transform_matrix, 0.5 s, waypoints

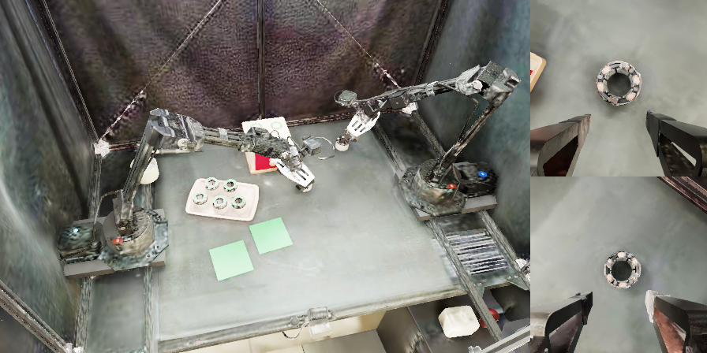R 249 -277 81, 31 24 -92, 62 -78 1, 52. L 102 -49 51, 19 -31 -93, -88 -48 -2, 52. Camera -703 218 1040, 65 -13 -75, -20 -98 0
right matrix: 0.720 0.620 0.312 0.249 0.573 -0.785 0.236 -0.277 0.391 0.009 -0.920 0.081; gripper: 0.052
left matrix: 0.445 -0.876 0.186 0.102 -0.820 -0.482 -0.308 -0.049 0.360 -0.016 -0.933 0.051; gripper: 0.052

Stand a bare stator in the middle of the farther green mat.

right matrix: 0.738 0.605 0.299 0.251 0.564 -0.796 0.220 -0.282 0.371 0.006 -0.928 0.064; gripper: 0.053
left matrix: 0.446 -0.875 0.186 0.103 -0.811 -0.483 -0.329 -0.050 0.378 -0.004 -0.926 0.063; gripper: 0.053
